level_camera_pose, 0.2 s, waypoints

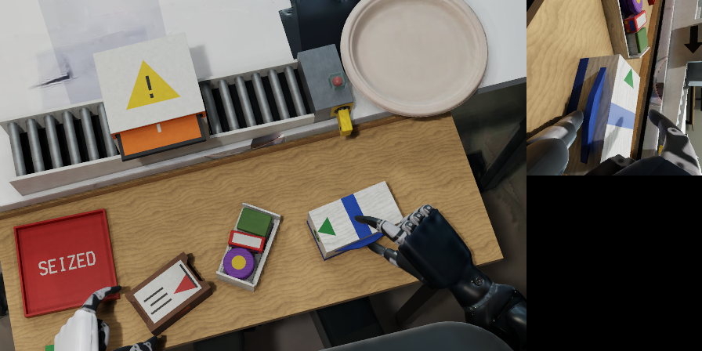R 143 1122 286, -80 47 37, -34 -87 37, 59, tips -17 73 179, -18 148 188, -23 86 125, -40 84 125, -57 84 117. L -173 1120 175, 70 48 53, -60 -1 80, 76, tips 21 78 170, 21 171 173, 26 105 118, 46 107 114, 62 108 107. Camera 1121, 0 95 32, 100 0 0
R536780322420547537466413537059t500500500i500500500m500500500r500500500l500500500 L457780294570548553440499580076t500500500i500500500m500500500r500500500l500500500

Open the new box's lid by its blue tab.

R534776323419547535466414537056 L457780294570548553440498580082
